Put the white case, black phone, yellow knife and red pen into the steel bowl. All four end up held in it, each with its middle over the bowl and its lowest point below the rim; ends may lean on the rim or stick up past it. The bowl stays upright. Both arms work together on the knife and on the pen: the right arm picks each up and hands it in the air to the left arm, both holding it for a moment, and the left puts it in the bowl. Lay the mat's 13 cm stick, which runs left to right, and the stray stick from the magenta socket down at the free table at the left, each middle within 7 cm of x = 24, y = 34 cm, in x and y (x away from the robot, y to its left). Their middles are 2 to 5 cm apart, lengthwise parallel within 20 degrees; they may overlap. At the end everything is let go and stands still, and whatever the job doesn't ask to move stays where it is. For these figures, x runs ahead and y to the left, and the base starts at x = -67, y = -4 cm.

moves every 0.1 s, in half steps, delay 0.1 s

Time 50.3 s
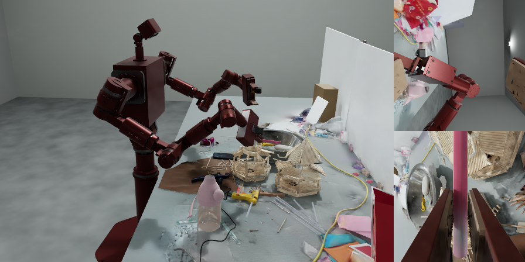C520 R570646637562562549478573435010e476653606 L567609664515503401490401496074e521639790 E501555

R435330612560488471491e487516561
R440368572547490479491e488512547
R460422538528492487491e493506528
R484472513509496494491e498502511
R498496502
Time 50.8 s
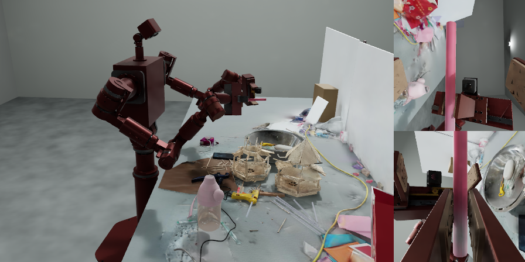C520 R557612660565522573501595470010e473656619 L568609664515503401490401496074e521639790 E501555

hold
hold
hold
R499490508 L500488490500502500485
R499480516500500502491 L503476481500502500485
R497474519 L502470477500502500495
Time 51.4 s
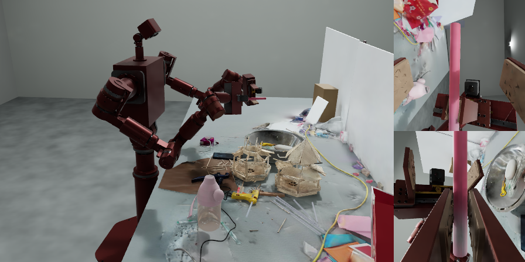C520 R557610661565522573500596471010e474655620 L568607663515503401490401496061e521638789 E501555

R497474517500500502491 L502472475
R498484511 L501484486500500500460
R499492506 L499494496498500500460
R501496504 L500500500498500500464
R501496504e501500486 L500502500500500500475e505492507
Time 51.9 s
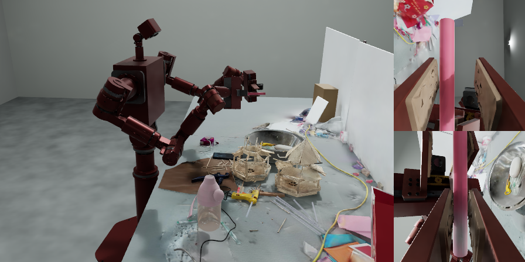C520 R557605664565522573500596471010e476652621 L568605660514503401490401496009e523634785 E501555

R498498502e501502486 L500500500500500500492e506490509
R498498502 L502498502500500500492
R501496504 L500498500500500500492
R499496504
R499498504
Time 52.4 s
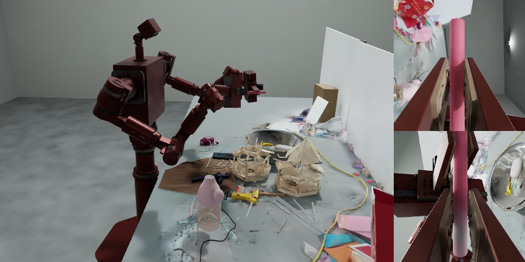C520 R557605664565523572500596471010e477651619 L568604660514502401490401496009e523633786 E501555

R499498504
R499498504
R499496504
R499498504
hold
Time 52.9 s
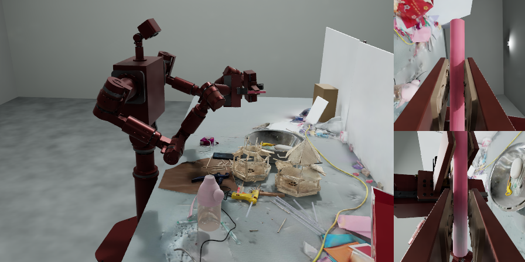C520 R557604664565523572499596470010e477651619 L569604660515502401491400497009e523633787 E501555

Re500502490
Re500502490
hold
hold
hold
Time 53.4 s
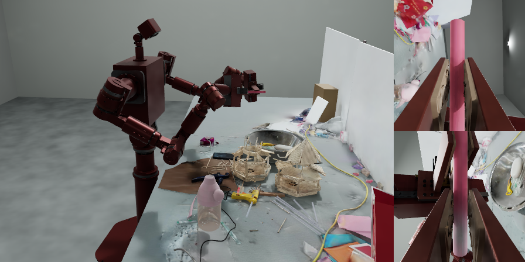C520 R557604664565523572499596471010e477651618 L568603660515502401491400497009e523633787 E501555

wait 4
R500500502500500500528
R500500502500500502528
R500500502500500502512
R500500500
hold
hold
R487482482
R469462465
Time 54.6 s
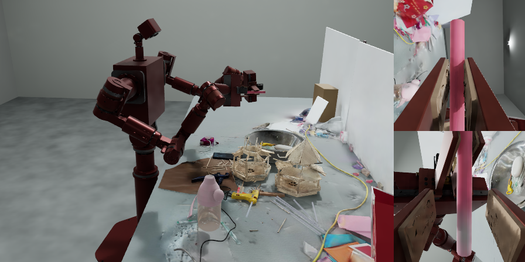C520 R556603665565523573498596471037e478650618 L568604660514502401490401496009e523633786 E501555

R464452462
R468450461
R484470479
R497492494
hold
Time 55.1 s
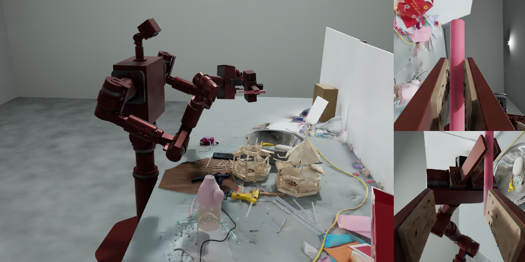C520 R549593657565523573499596471037e482645614 L568604660514502401490401496009e523633786 E501555

hold
L509514504506498497492e500500500
L533552514518494487492e498504500
L562604529536492473492e496508501
L585650551554490464492e496512499
L597686582570490461492e494516499
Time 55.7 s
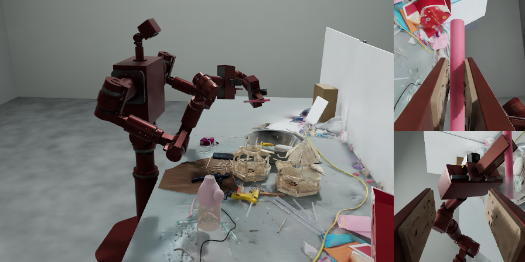C520 R549593658565523573499596471037e482645614 L577619664520519404476406476009e523634786 E501555

L599710616581494463492e492518501
L588720648588500468492e492518501
L569712676591506477492e490518500
L546692693591510487492e492518499
L521662691583512497492e492516499
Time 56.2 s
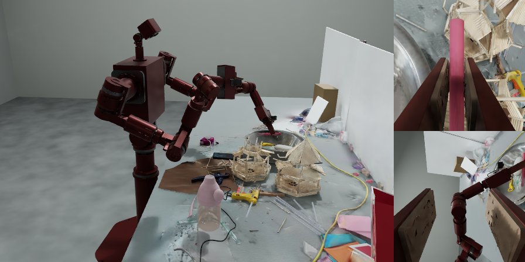C520 R549593658565523573499596471037e482645614 L600674702534574442453460421009e521638787 E501555

L503626672570512503492e492514501
L494586633552510507492e494510501
L492546579529506505492e496506501
L495516529511502502492e498504500
L499504506
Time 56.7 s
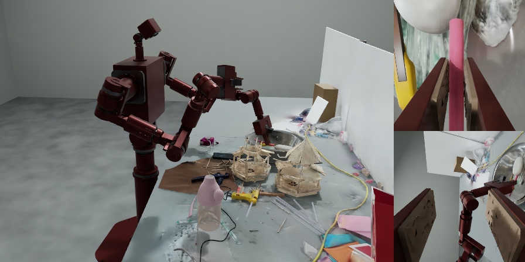C520 R549593658565523573499596471037e482645614 L601698735529594480446499416009e519641787 E501555

hold
hold
hold
L500514500
L498526500
L500528502
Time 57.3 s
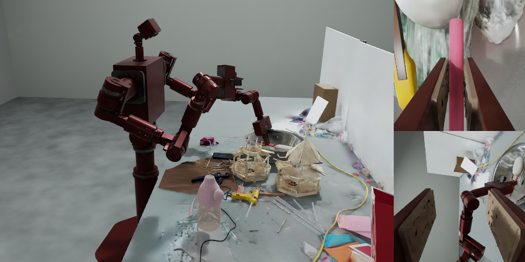C520 R549593658565523573499596471037e482645614 L601700736529594481446499416009e519641786 E501555

L500528502
L500520500
L498510500500500500516
L500502500500500500516
L500502502500500500506
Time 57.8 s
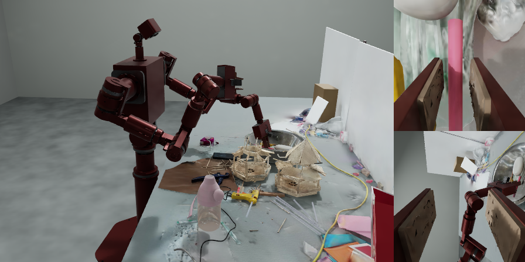C520 R549593658565523573499596471037e482645614 L601705735529594480446499416021e518642786 E501555

hold
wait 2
L494462501
L486422503
L488410514
L491412526500498500500
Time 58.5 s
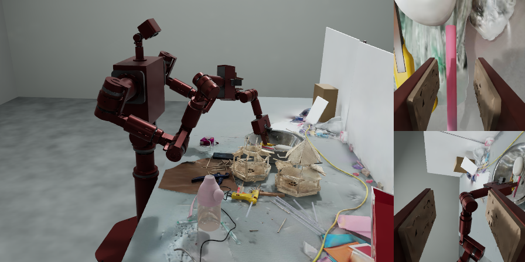C520 R549593657565523573499596471037e482645614 L599695736529594481445500416025e519642789 E501555

L495426550500492498500
L498438567498490498500
L498448578498490498500
L499450580499488496500
L499452582500488498500
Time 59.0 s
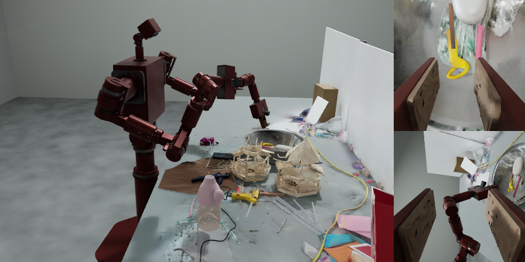C520 R549593657565523573499596471037e482645614 L598676751532593482451500413025e521640800 E501555

L501452581498490498500e505490558
L501474549500494498500
L501494516
hold
hold
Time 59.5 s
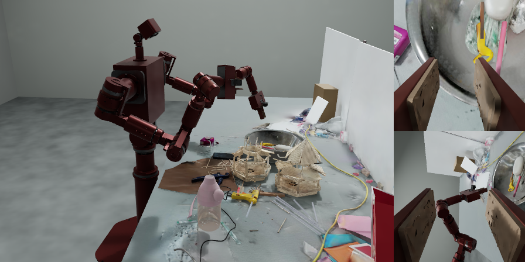C520 R549593658565523573499596471037e482645614 L598669765534592483457500410024e520641810 E501555

hold
L503540536498500502500e484526523
L500622622496502503500e442574574
L484678700e403602612
L474648684504496499500e410578594
L482566589e455534543
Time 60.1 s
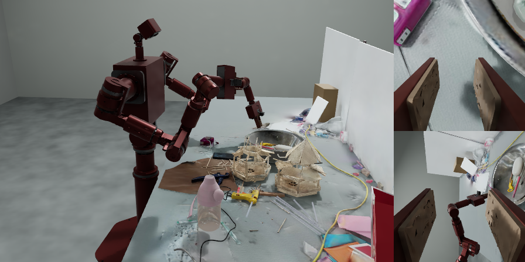C520 R549593657565523573499596471037e482645613 L596694791534592482455499411024e511652822 E501555

L495514517
hold
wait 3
L507520495e501500496
L520568488e502506486
L524602486e500510476
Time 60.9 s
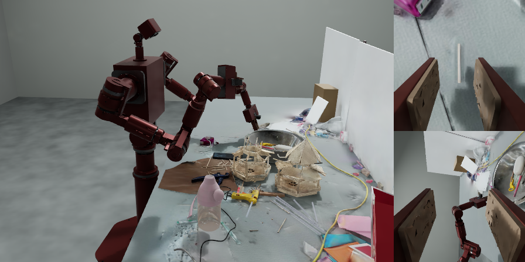C520 R549593659564523573499596471037e483645614 L596702798535592484457500410024e504656827 E501555

L514586489e498508480
L505538495e501504492
L500508498
hold
hold
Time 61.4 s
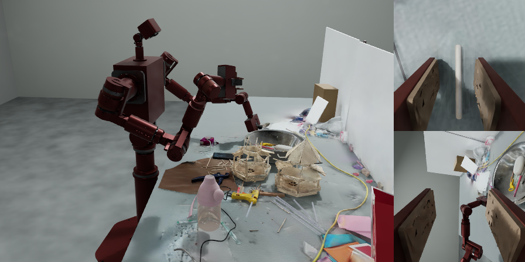C520 R549593658564523573499596471037e483645614 L598716797534592484457500410024e504658824 E501555

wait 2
L502502500
L502504500
L500506500
L500500500
L500500500
hold
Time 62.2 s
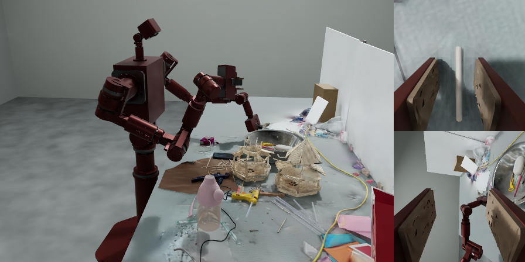C520 R549593658564523573499596471037e483645614 L599716797535592484457500410024e504658824 E501555

hold
hold
hold
L500500500500500500476
L500498500500500500476
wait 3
L493478497500504500498
L487454496500508500498
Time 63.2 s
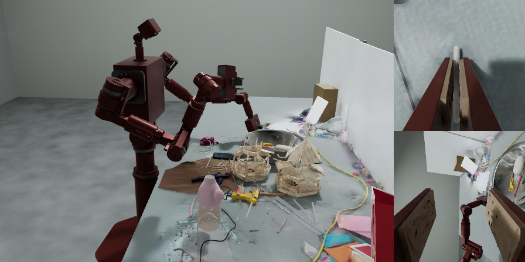C520 R549593658564523573499596471037e483645614 L598715796535592483457500410003e504658825 E501555

L464450490500518500498
L445456485500528500498
L437462487500532500498
L437462487500534500498
L462480493500518502498
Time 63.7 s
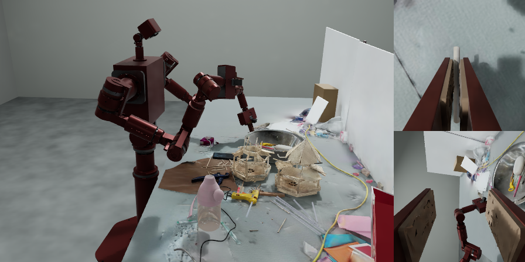C520 R549593658564523573499596471037e483645614 L587703793531592476437501422003e500659831 E501555

L489496498
hold
hold
L485514495500514500498e490502512
L442544484500542500498e468506538
L407568478500562500498e451508555
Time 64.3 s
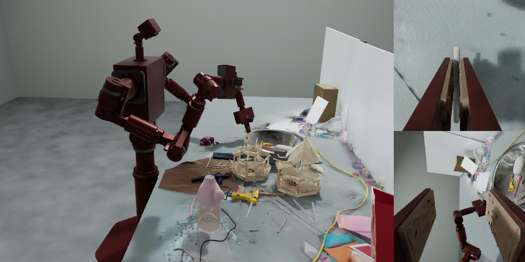C520 R549593658564523573499596471037e483645614 L580703791527592472427501432003e498659834 E501555

L414558485500550502498e459504546
L459526495500520502498e481500520
L492506499
hold
hold
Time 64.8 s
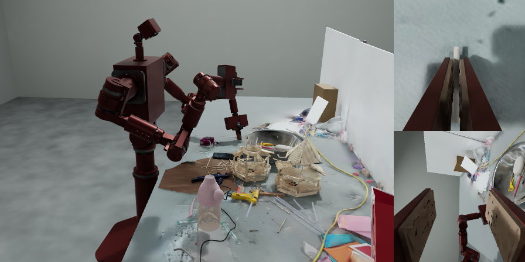C520 R549593658564523573499596471037e483645614 L567713788518593467411500454003e491660842 E501555

hold
L500512498498498502498
L500524498
L500518500
L500506500500500500522
L500500500500500500522
L500500500500500500507
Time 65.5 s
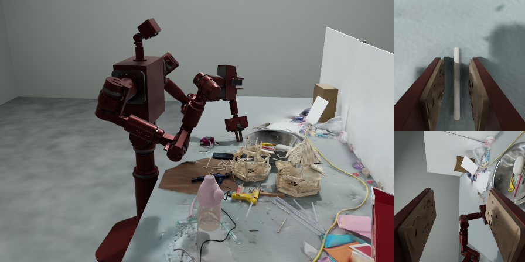C520 R549593658564523573499596471037e483645614 L568715789517592466412499453020e491661841 E501555

hold
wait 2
L497472496
L495444495
L480436465500512500500
L462436436500522500500
